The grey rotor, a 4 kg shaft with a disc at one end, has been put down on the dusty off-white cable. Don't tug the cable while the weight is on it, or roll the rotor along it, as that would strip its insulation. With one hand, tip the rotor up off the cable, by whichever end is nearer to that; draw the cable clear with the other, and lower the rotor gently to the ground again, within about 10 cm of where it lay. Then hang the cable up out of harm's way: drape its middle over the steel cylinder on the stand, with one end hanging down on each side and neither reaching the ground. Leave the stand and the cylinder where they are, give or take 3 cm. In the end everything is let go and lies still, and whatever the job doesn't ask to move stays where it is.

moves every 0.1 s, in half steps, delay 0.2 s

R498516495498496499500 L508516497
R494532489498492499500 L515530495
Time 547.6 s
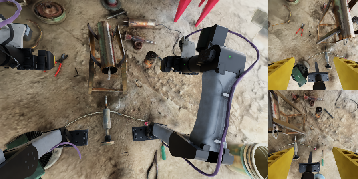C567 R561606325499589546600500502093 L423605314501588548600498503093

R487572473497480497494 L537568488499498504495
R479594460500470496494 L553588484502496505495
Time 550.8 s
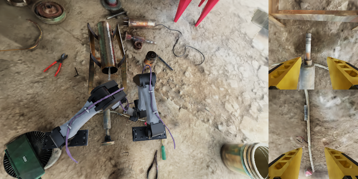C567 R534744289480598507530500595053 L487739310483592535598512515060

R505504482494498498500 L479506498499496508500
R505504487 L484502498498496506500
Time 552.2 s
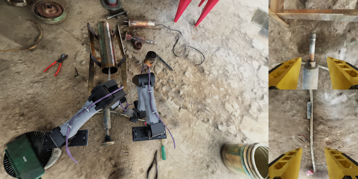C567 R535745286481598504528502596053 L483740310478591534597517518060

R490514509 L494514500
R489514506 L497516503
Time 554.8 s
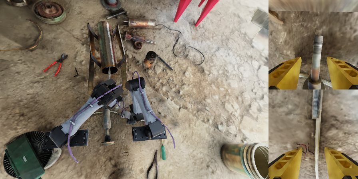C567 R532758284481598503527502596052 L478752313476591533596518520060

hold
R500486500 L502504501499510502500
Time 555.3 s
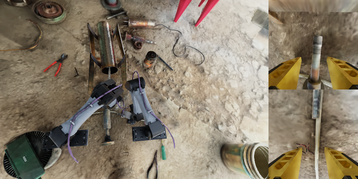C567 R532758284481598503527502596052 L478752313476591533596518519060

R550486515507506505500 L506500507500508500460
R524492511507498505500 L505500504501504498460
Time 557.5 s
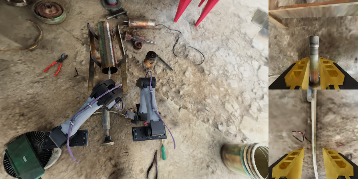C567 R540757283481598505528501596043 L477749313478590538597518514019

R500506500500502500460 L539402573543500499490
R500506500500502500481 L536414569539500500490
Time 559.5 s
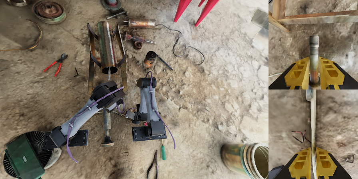C567 R540758283480598504530502595009 L479744313479587544598518512019

R543464568503490499493 L518442565529494498490
R546462565498488499493 L518444565529494498490
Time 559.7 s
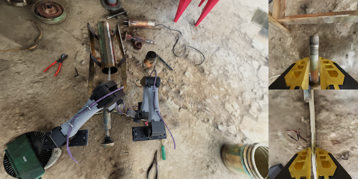C567 R542757287480598505532502595009 L479744313479587544598518512019

R548462555496486500493 L518442565529496498490
R551462541493486502493 L518442565529496498490
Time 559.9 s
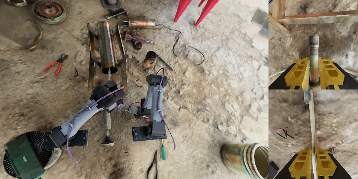C567 R546754295481598508533499594009 L479744313479587544598518512019

R554464533491486501493 L518444565529494498490
R567466528490490503493 L518444565529494498490
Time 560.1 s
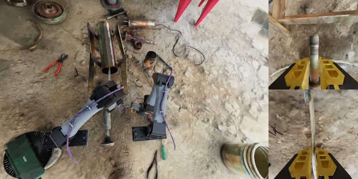C567 R551751302482598509533497594009 L479744313479587544598518512019

R577468527490492503493 L518444565529494498490
R597472520492496503493 L518444565529494498490
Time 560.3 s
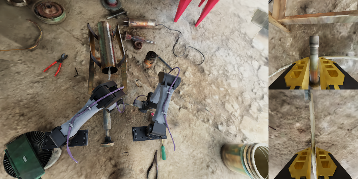C567 R555750306482598509532497595009 L479744313479587544598518512019

R606476513492498503493 L518444565529494498490
R611482500492498505493 L518444565529496498490
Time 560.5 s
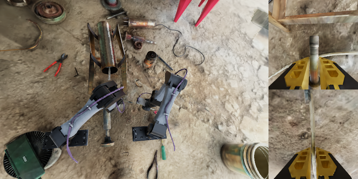C567 R564748311483598508534498594009 L479744313479587544598518512019

R614484499494496504493 L518444565529494498490
R615484497494496504493 L518444565529494498490
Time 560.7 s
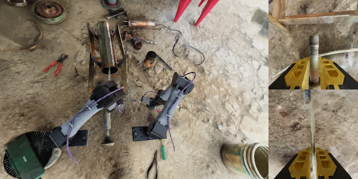C567 R574747313483598508537499593009 L479744313479587544598518512019

R615484497494496504493 L518444565529494498490
R614488494493500506493 L518444565529496498490
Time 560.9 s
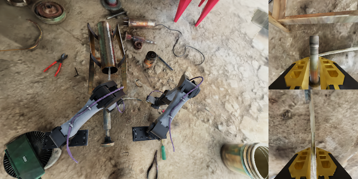C567 R585747314483598509540499592009 L479744313479587544598518512019

R609492488491502507493 L518444565529494498490
R602500479488506508493 L518444565529494498490
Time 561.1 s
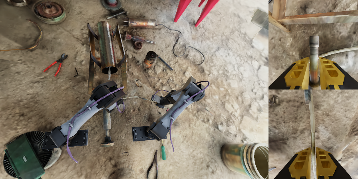C567 R597746317484598511542497591009 L479744313479587544598518512019

R590510472487508512493 L518444565529494498490
R585514468485510516493 L518444565529494498490
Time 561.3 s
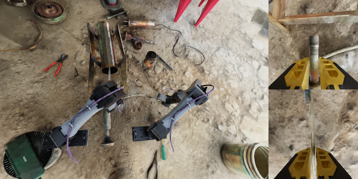C567 R610744320487598514545494589009 L479744313479587544598518512019

R586514471485512516493 L518444565529494498490
R587512473486512514493 L518444565529494498490
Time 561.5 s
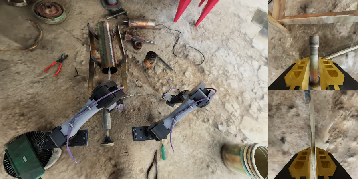C567 R620744321488598514549494587009 L479744313479587544598518512019

R584510476488512515493 L518444565529494498490
R563512475488510515493 L518444565529496498490
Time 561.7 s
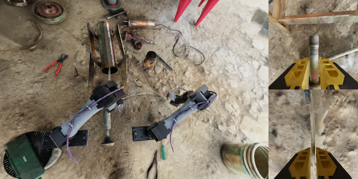C567 R631744321488598515553494584009 L479744313479587544598518512019

R545514472487508517493 L518444565529496498490
R514516469487506517493 L518444565529494498490
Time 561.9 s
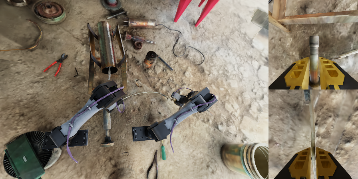C567 R642744322489598515557493582009 L479744313479587544598518512019

R496518471487504517493 L518444565529494498490
R479518471488500515493 L518444565529496498490
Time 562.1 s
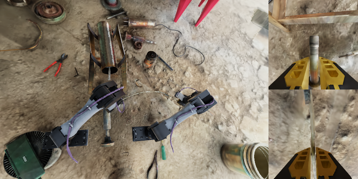C567 R648744323489598516560494580009 L479744313479587544598518512019

R476518474489500513493 L518444565529494498490
R478516474491500512493 L518444565529494498490
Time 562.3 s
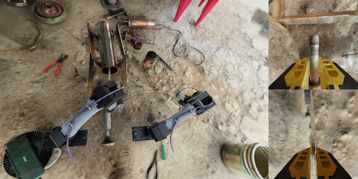C567 R650744322488598515560495580009 L479744313479587544598518512019

R481516478493500508493 L518444565529496498490
R484516479493500508493 L518444565529496498490
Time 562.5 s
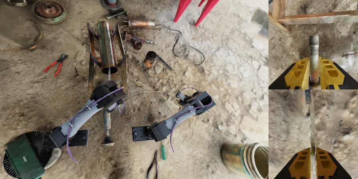C567 R649744322486598514560498580009 L479744313479587544598518512019

R484516479493500506493 L518444565529494498490
R486514480493500506493 L518444565529494498490
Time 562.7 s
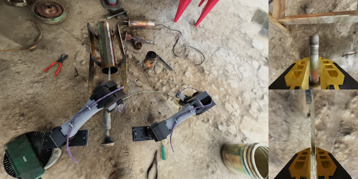C567 R649744321485598513561498580009 L479744313479587544598518512019

R489510483494498504493 L518444565529496498490
R494506489 L518444565529496498490
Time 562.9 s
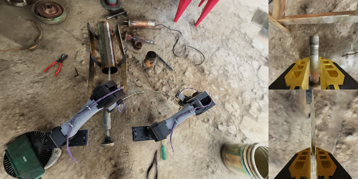C567 R648745321484598513561500579009 L479744313479587544598518512019

R496502494 L518444565529494498490
L518444565529494498490
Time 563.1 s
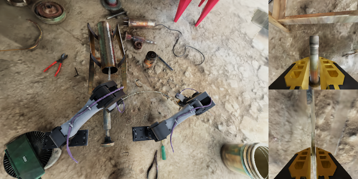C567 R647746319483598511561502579009 L479744313479587544598518512019

L518444565529494498490
L518444565529494498490
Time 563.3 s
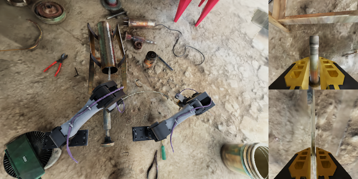C567 R647746319482598510561503579009 L479744313479587544598518512019

L518444565529494498490
L518444565529496498490
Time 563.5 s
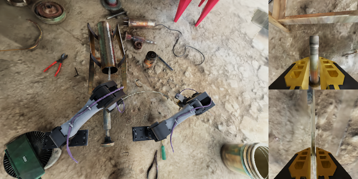C567 R647746319482598510561503579009 L479744313479587544598518512019

L518458565522496498490
L517472562518496498490
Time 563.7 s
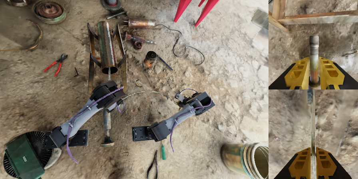C567 R647746319482598510561503580009 L479744313479587544598518512019

L517486562511496498490
L515502561507498498490
